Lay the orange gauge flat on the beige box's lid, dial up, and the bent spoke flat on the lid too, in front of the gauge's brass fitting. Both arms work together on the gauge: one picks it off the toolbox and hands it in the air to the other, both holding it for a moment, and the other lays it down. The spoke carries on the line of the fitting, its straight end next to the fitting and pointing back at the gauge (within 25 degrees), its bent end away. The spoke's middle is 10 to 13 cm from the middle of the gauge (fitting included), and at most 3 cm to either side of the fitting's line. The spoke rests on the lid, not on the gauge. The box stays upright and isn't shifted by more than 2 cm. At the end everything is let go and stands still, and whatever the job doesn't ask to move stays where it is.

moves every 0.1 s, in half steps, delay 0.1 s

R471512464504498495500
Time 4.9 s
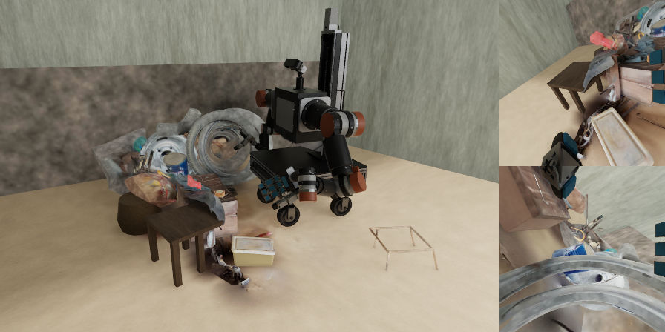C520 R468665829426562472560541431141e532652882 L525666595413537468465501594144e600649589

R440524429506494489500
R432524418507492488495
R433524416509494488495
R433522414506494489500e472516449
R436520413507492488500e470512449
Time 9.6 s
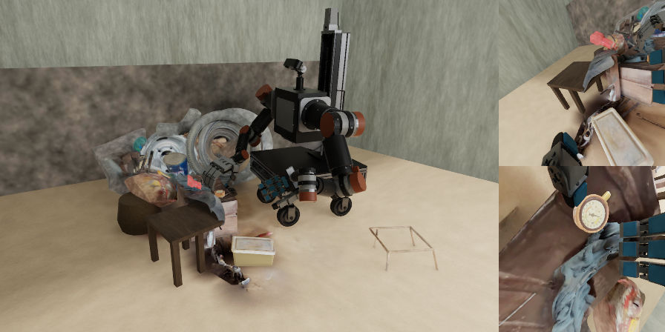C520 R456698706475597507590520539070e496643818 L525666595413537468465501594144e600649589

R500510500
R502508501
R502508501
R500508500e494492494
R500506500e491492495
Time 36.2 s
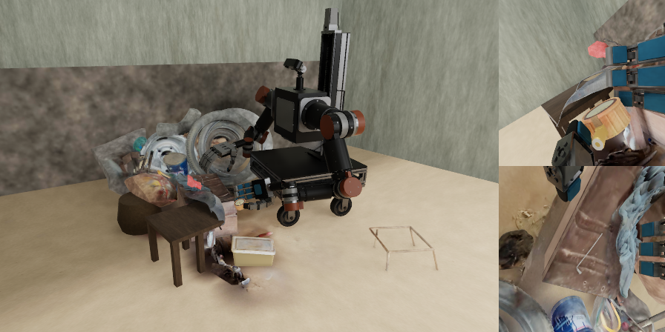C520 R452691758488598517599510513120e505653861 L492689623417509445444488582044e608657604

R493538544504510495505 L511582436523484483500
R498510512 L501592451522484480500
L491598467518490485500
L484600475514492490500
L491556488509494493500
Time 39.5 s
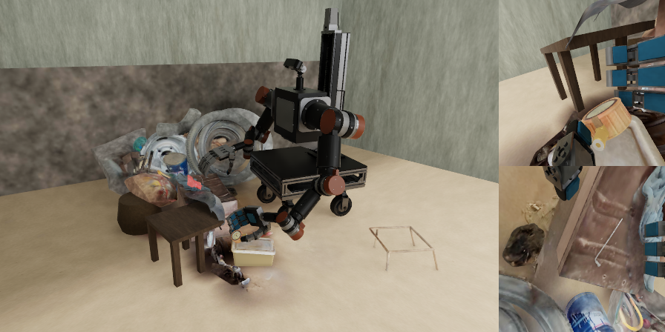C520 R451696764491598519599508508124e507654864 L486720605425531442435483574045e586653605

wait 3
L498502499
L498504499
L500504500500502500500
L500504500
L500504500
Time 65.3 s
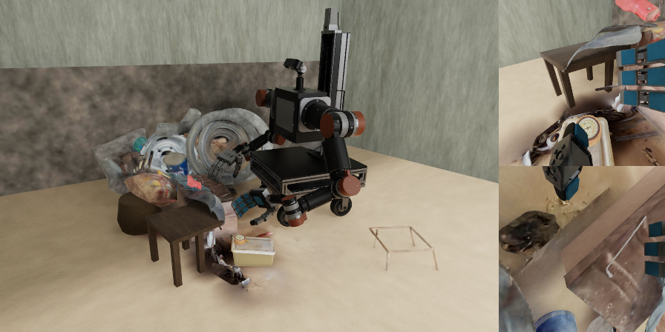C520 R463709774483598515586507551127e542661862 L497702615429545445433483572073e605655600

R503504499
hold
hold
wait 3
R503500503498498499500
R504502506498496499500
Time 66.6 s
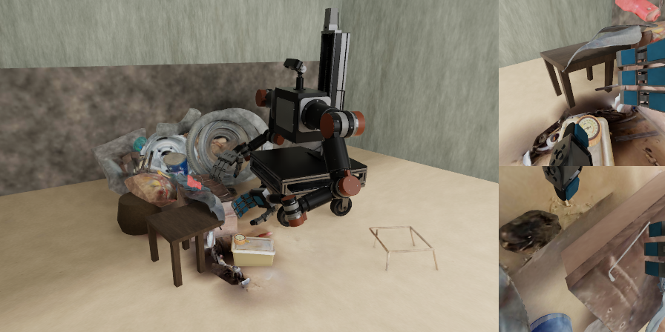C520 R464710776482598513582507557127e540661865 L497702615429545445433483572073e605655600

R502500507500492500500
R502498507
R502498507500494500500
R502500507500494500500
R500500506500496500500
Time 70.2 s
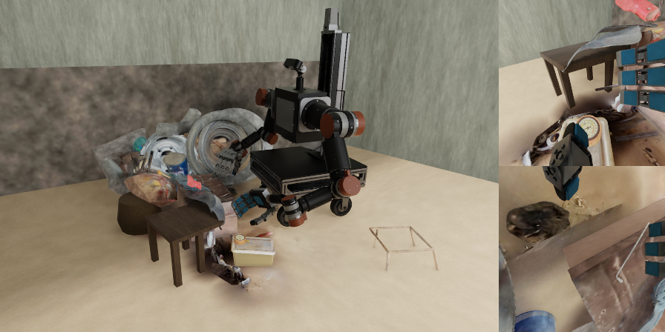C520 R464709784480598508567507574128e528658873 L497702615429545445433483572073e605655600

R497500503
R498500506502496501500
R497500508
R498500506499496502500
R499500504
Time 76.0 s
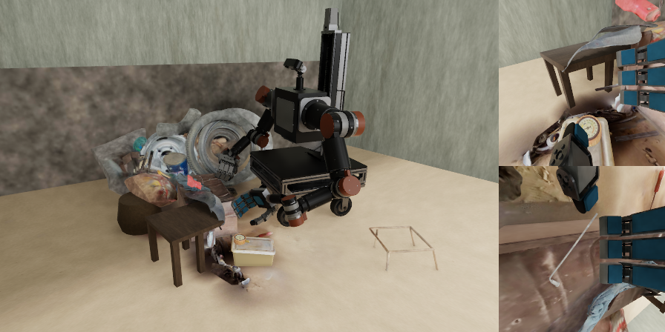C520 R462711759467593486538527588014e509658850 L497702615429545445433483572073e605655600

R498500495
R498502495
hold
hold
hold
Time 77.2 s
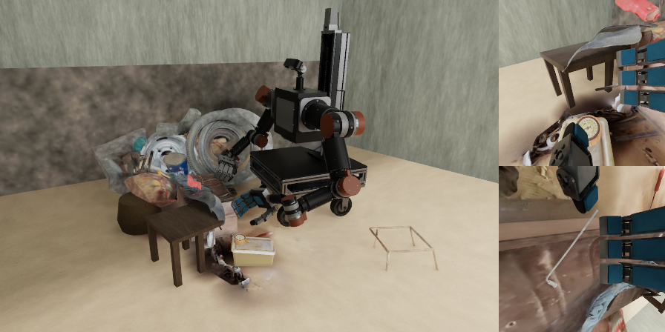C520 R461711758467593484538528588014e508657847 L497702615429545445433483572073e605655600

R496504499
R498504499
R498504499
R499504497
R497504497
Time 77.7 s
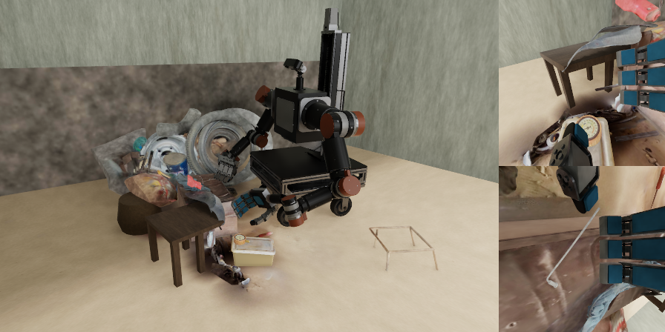C520 R460712758466593485538529588014e508657846 L497702615429545445433483572073e605655600

R496504499
R496504499500500500495
R496504499500500500495
R496504499
R499504497
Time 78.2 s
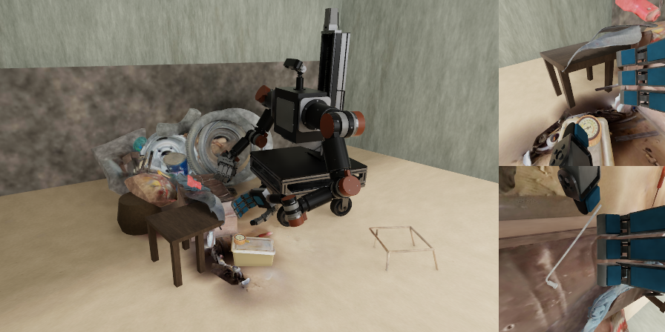C520 R459713757466593485538529588008e506657845 L497702615429545445433483572073e605655600

R499504497
R496504499
R496502499
R498502499
R498504499
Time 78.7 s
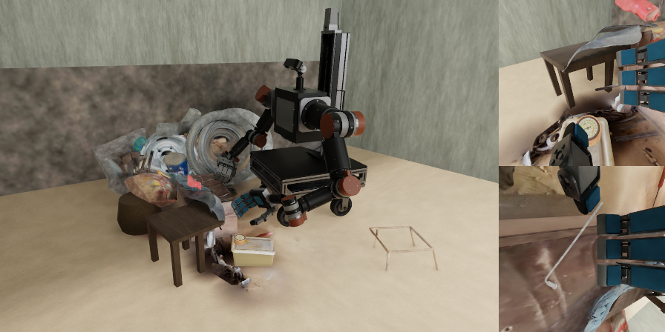C520 R459714757466593484538529588008e506657844 L497702615429545445433483572073e605655600

hold
hold
hold
hold
R499502497
R499502497503500499500
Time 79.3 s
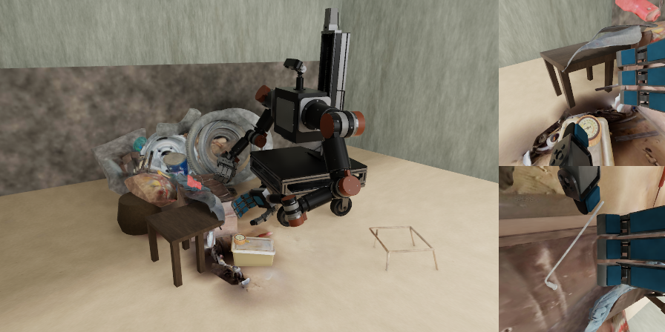C520 R459714756466593484538529588008e505656844 L497702615429545445433483572073e605655600

R498502499503500499490
R498500499500500500490
R500500500
hold
hold
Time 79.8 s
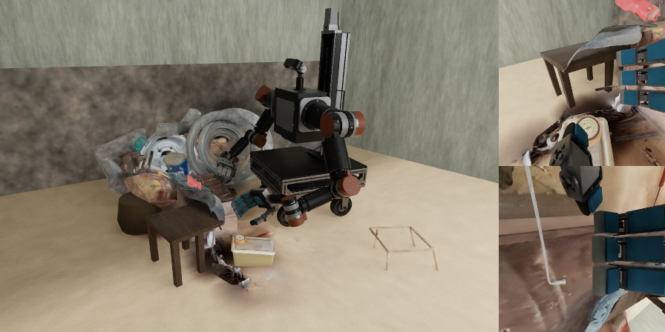C520 R458715756466593485538528588000e505656843 L497702615429545445433483572073e605655600

R500498500
R500494500
R500490500
R500486500
R500478500
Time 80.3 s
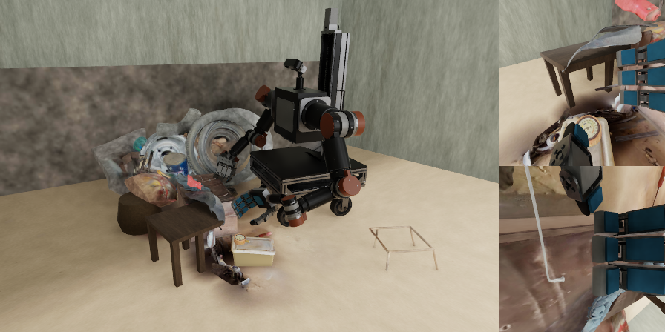C520 R458713756466593485538528588000e505656844 L497702615429545445433483572073e605655600

R500474500
R499484502
R499496502
hold
hold
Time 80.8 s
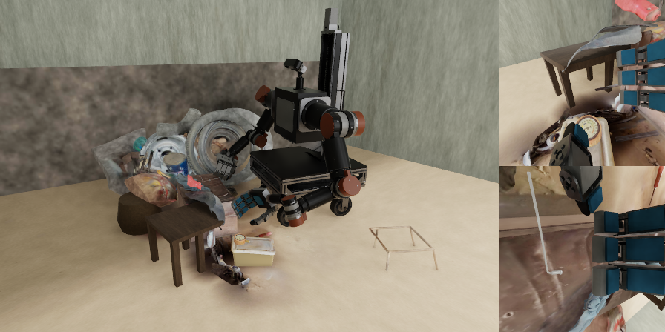C520 R458709756466593485538528588000e506657847 L497702615429545445433483572073e605655600

hold
R496486516500498500514
R491474531500496500508
R490484533502496501507
R494494530
R494496528500498500500
R494496521
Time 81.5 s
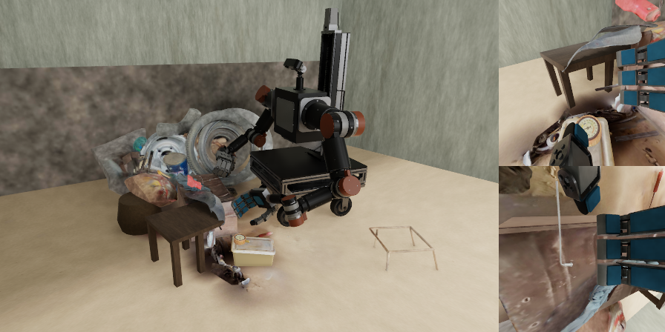C520 R457706763467593485536527589008e505656851 L497702615429545445433483572073e605655600

R494496521502498501506
R495496526502496501506
R494496528
R494498521
R496498522501498498500
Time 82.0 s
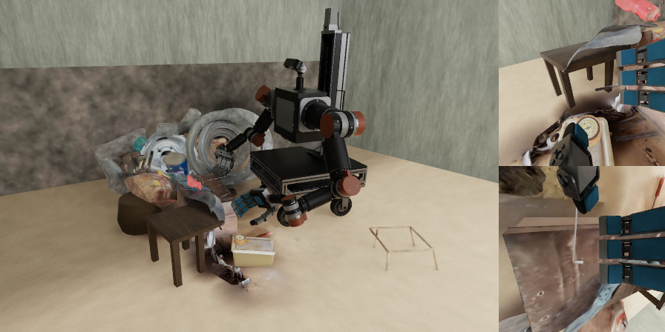C520 R456705770467593485534527590013e503655855 L497702615429545445433483572073e605655600

R495498526
R492498527
R494498521500498500500
R497512514
R497524509502498501500
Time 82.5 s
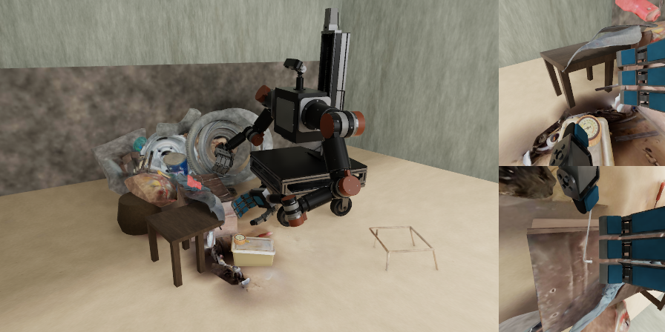C520 R454705776468593484532526591013e501654857 L497702615429545445433483572073e605655600

R498526506
R499518504501498498500
R503508492
R505500481
R506500483
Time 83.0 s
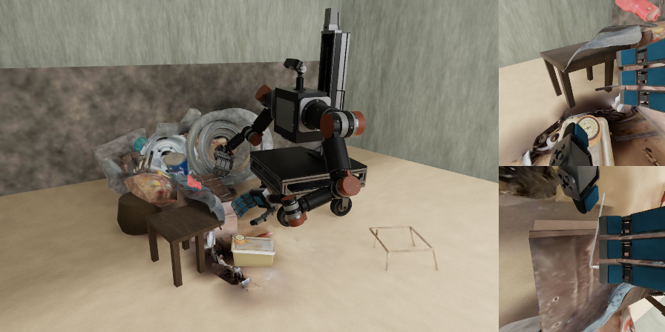C520 R454709776469594485531525592013e499653854 L497702615429545445433483572073e605655600

R507500486
R507500486
R506500489
R503500491
R504500489
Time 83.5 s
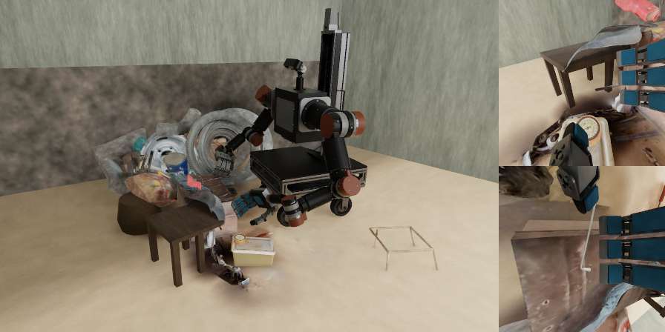C520 R456709772469594485531525592013e500654853 L497702615429545445433483572073e605655600

R505500487
R504500489
R502500490
R502500490
R502498490
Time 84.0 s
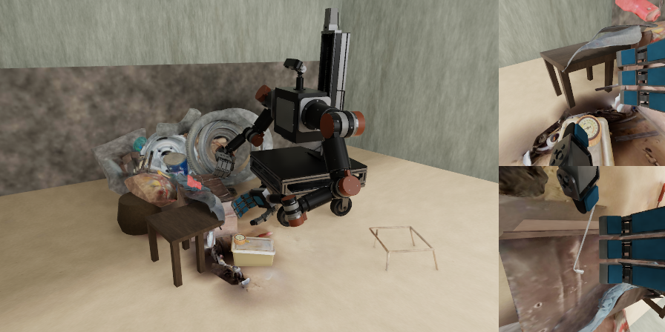C520 R457709769469594485531525592013e501654851 L497702615429545445433483572073e605655600

R502498494
R502500494e504506489
R500500494e505506487
R498496493
R500500494
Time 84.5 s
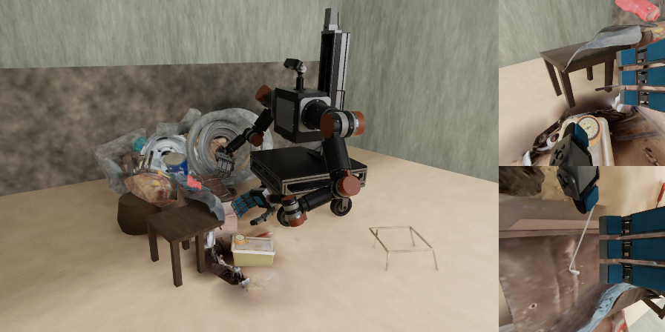C520 R457709767469594485531525592013e501655849 L497702615429545445433483572073e605655600

R500500494
R499500496
R501500496
R499500496
R499500496
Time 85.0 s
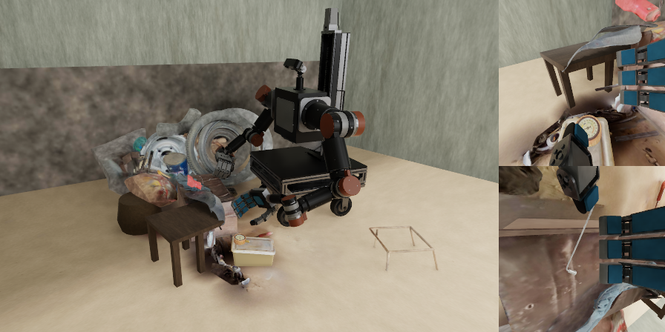C520 R457709766469594485531525592013e501655849 L497702615429545445433483572073e605655600

R499498496
R499500496
R500500494
R500500494
R499500496
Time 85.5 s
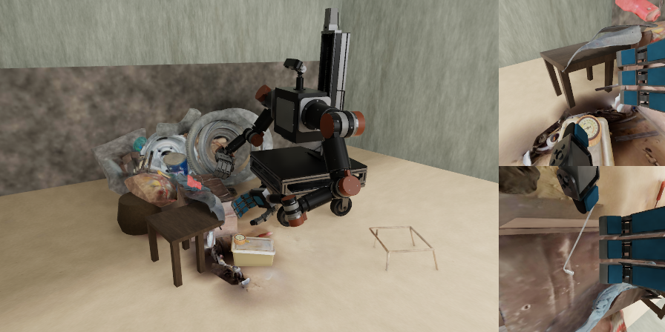C520 R457709765469594485531525592013e501655848 L497702615429545445433483572073e605655600

hold
hold
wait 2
R502500501501498503500
R503502503
R503504503501498503500
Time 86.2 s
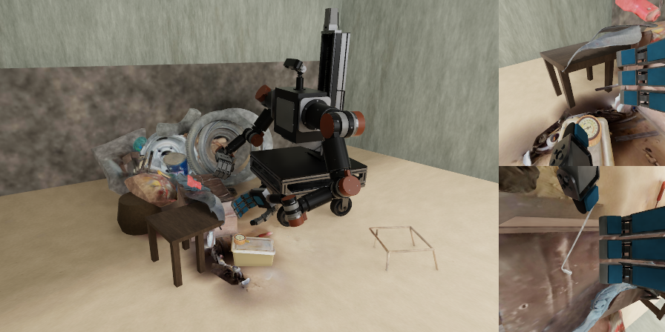C520 R457709765468594485530525592013e501655848 L497702615429545445433483572073e605655600

R501504503501498504500
R501502503
R504502501501498503500
R504502501503498503500
R503502503502498505500
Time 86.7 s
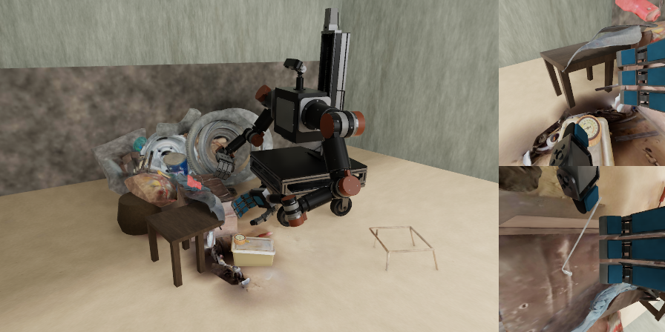C520 R458710765466593485528525593013e501655848 L497702615429545445433483572073e605655600

R503504503
R501504503
R502502501501498503500
R503502499502498505500
R504504499502498505500
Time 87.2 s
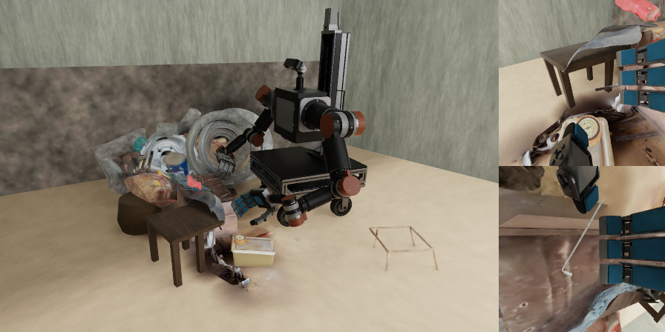C520 R458711765463592486526525593013e502655849 L497702615429545445433483572073e605655600

R504504499
hold
R503502499501498503500
R503504499501496504500
R501504496501496504500
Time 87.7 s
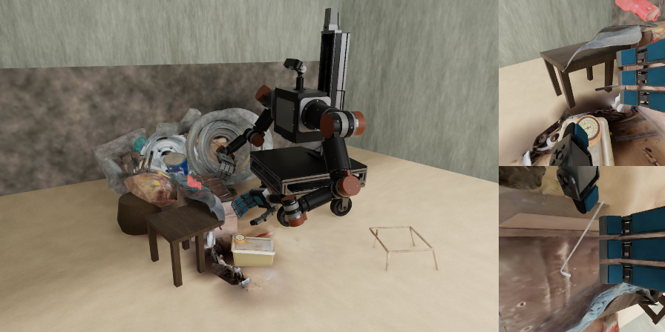C520 R459712765461591486524525594013e503655849 L497702615429545445433483572073e605655600

R501502496
R503502499501498503500
R503502499
R501502496
R501502496e506506489
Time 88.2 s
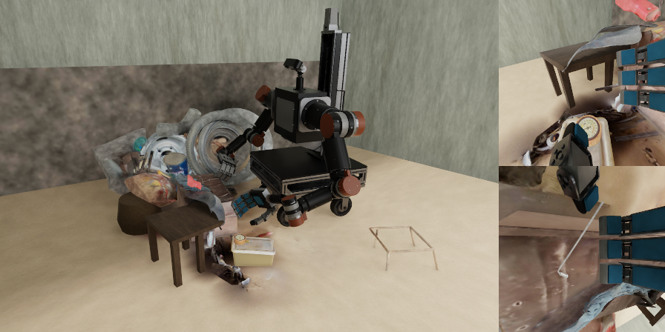C520 R459712765459590486522525594013e502655848 L497702615429545445433483572073e605655600

R503502497e508506490
R499500496
R501502498
R501502496
R501502496
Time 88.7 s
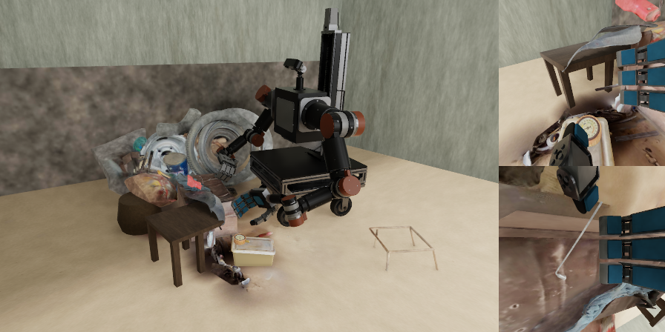C520 R460713764459590486522525594013e503656846 L497702615429545445433483572073e605655600

R503502497
hold
hold
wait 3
R500502500502500501495
R499502502502500501495
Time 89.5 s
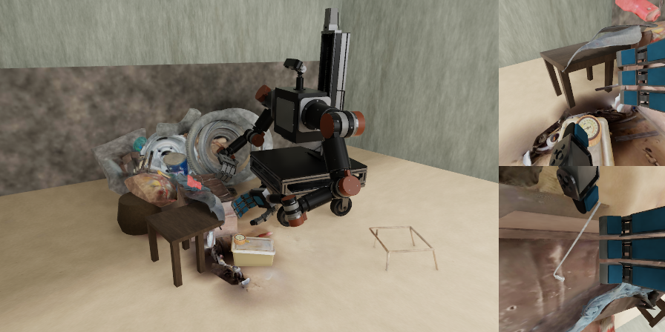C520 R460713763459590486522524594013e503656846 L497702615429545445433483572073e605655600

hold
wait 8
R501500498
R501498496
hold
hold
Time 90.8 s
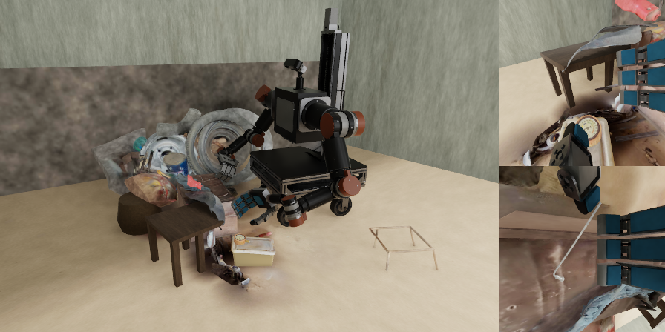C520 R460713763459590487522524595008e503656846 L497702615429545445433483572073e605655600

hold
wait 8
R500500500500500500495
R500500500500500500495
R500500500500500500496
hold
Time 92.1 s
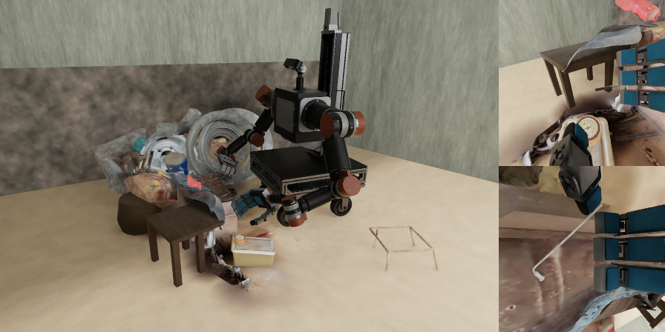C520 R460713763459590487522524595000e503656846 L497702615429545445433483572073e605655600

hold
hold
hold
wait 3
R500492500
R500484500
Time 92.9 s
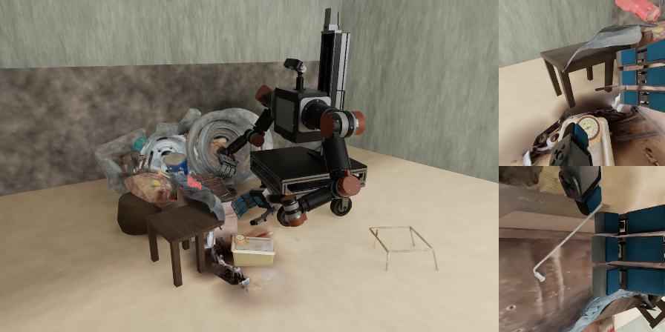C520 R460713763459590487522524595000e503656846 L497702615429545445433483572073e605655600

R499476502
R499470502
R498484499
R498498499
hold
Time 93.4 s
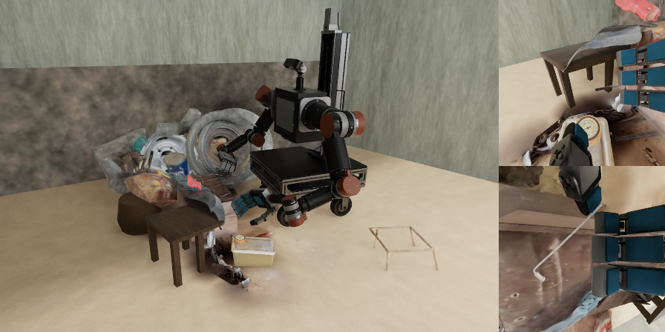C520 R460708763459590487522524595000e504656848 L497702615429545445433483572073e605655600

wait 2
R496464499 L500474513499498502500
R492430497 L499446525499498504500
R487438489505492521500 L500438530498498506500
R482456479512484538500 L500438530498498506500
R482460472513480541500 L499440532498498506494
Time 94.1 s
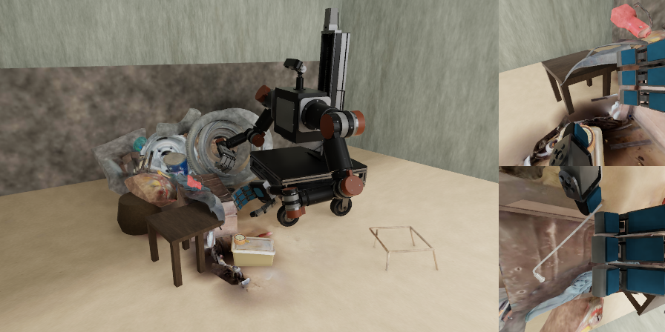C520 R458697761451586488516523596000e503655850 L497691620429543443432481571073e608655600

R482460472513480541500 L499440532498498506494
R484462473513482541500 L497440533498498506500
R484462473512482543500 L494440534
R485464471514480543500 L493440536498498506500
R487464472515480542500 L493440536497498508500
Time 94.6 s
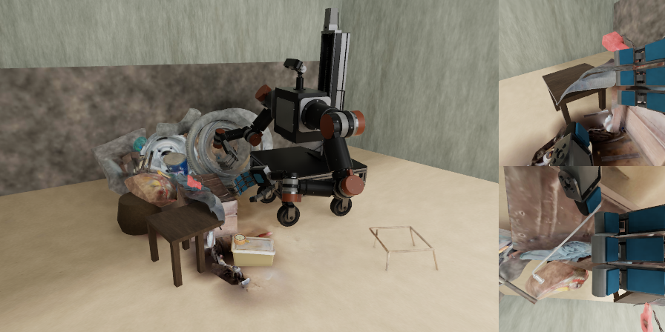C520 R453686753421560485488509599000e495651847 L496673630429538441431479569066e607652596

R488466470513482541500 L492442540500498506494
R490468469513482541500 L488442540500498506494
R492470469513480541500 L484444543498498506500
R493470468515480542500 L490454539494498504500e441378393
R495474466515482542500 L482452544495500507496
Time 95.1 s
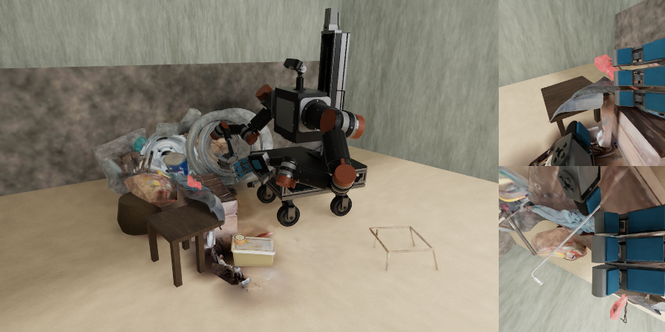C520 R451678746408531476472491596000e489646843 L493660641429536439430476567060e600640583

R496474464513480541500 L479452548497500508500
R500478466513480541500 L475452551497498508500e432454494
R500480466513482541500 L475456552497498508500e428460504
R502482465513480541500 L470460553497498508495
R505482463515480542500 L469464555497498508495
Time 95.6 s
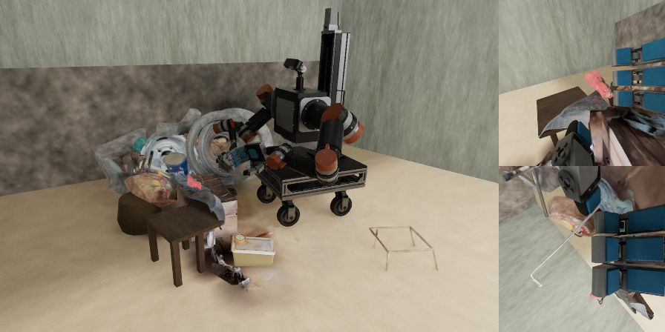C520 R450672737408498461464466587000e484640835 L488649654429531436429474566054e582627579

R505484462515482542500 L466466558499498508500
R506486460513480541500 L466470558499498508500
R508490460513480541500 L466476560500498506496
R510490461513482541500 L466478560499498504500
R511490459513480541500 L464480559499498504500
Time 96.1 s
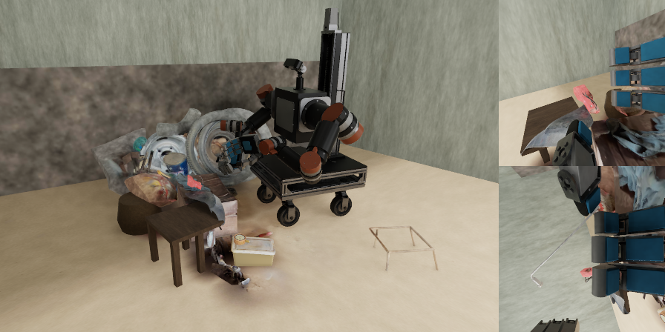C520 R452668725425468442469439573000e483635826 L478641670429525434429471564045e568631595

R511492459515480542500 L462482558500498506500
R512494460515482542500 L464486559500498506496
R512494460513482541500 L464486559
R508496477507488522500 L463486561501498504500
R502500494 L463486561500498506500
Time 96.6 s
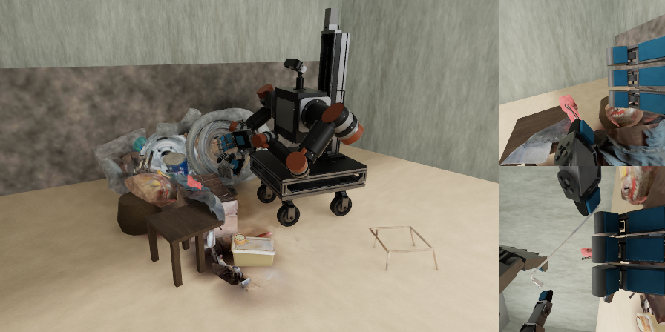C520 R454667716449454427482423561000e484632818 L467637686430521432429468563041e559634611

L481494536
L497498509
hold
hold
L502510507500498500500
L504520512501496503500
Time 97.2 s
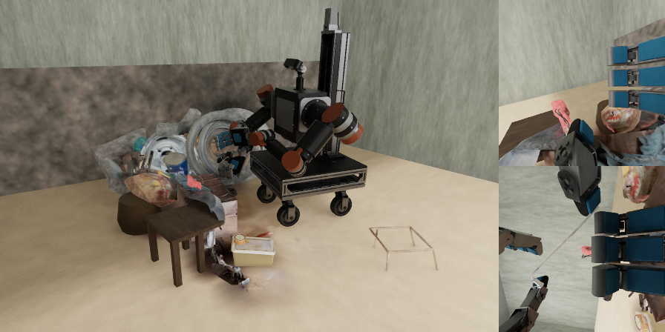C520 R454667716449454427482423561000e484632818 L465637690430520432430467563041e557634618

L505520515
L505522515502498501500
L505522515503496503500
L505522515
L505522517502496501500
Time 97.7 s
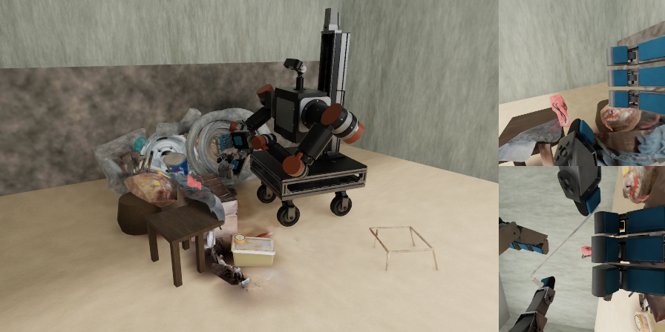C520 R454667716449454427482423561000e484632818 L466643694431520430428464560041e561640624

L503522516501496503500
L503520516504498501500
L501520515
L500520517502498501500
L500518517
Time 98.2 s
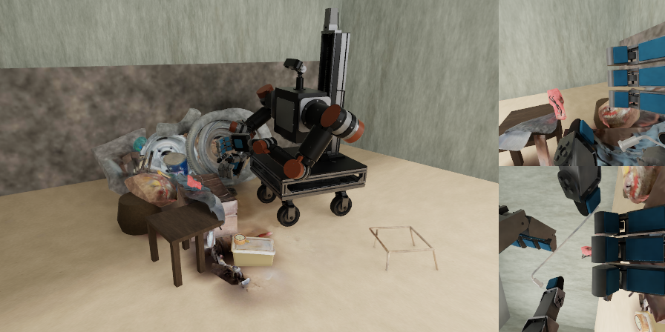C520 R454667716449454427482423561000e484632818 L466648698433520428427461557041e564643629

L500516517
L500514517
L500512517
L499510515
L502506513500500500492
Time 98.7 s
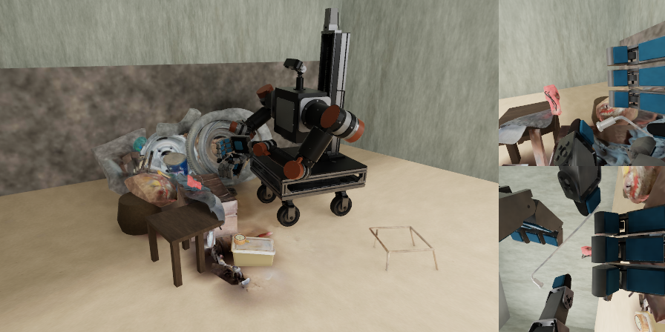C520 R454667716449454427482423561000e484632818 L466652702433520428427461557041e565645633

L502504513499500502492
L502504513
L502502513
L500502511
L499502508
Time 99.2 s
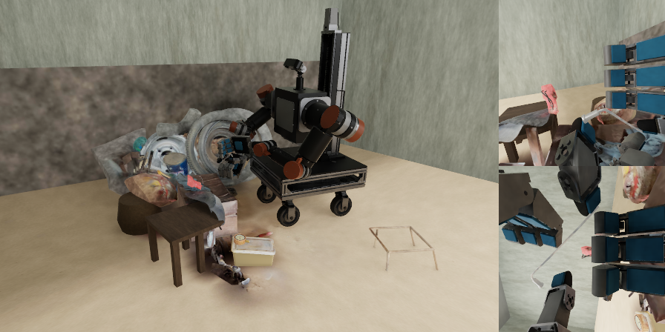C520 R454667716449454427482423561000e484632818 L466652706433519428428461557031e566645636

L499502508
L502500507501500498495
L500498506501500498495
L500496506
L500498506
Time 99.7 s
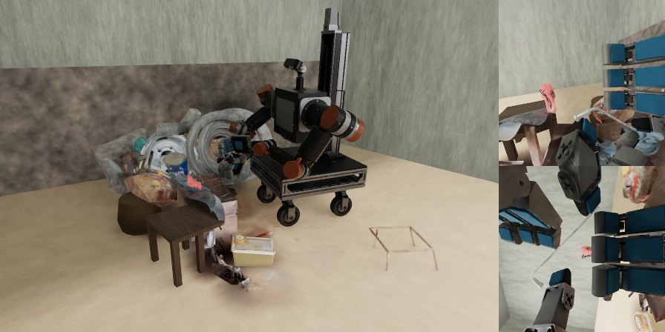C520 R454667716449454427482423561000e484632818 L466652707433520428427461557026e565645638

L500498506
L499498504e492492499
L499498504e491492497
L499498504
L501498504
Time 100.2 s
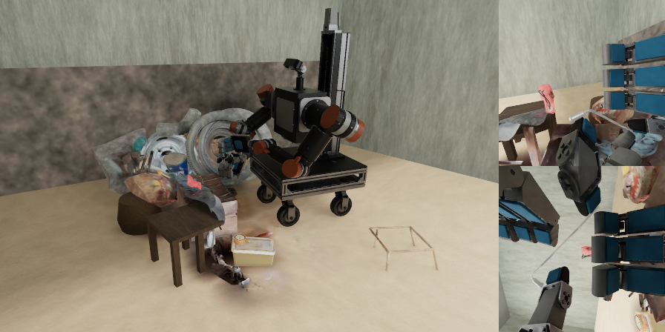C520 R454667716449454427482423561000e484632818 L466652709433520428427461557026e564644639

L501498504
L498498506
L498498506
L501498504
L501500504
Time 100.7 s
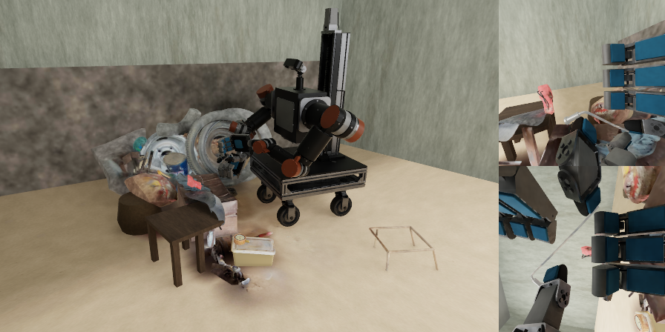C520 R454667716449454427482423561000e484632818 L466651710433520428427461557026e564644640

hold
hold
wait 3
L500498500500500500491
L502498501500500500491
L502500501499500502488
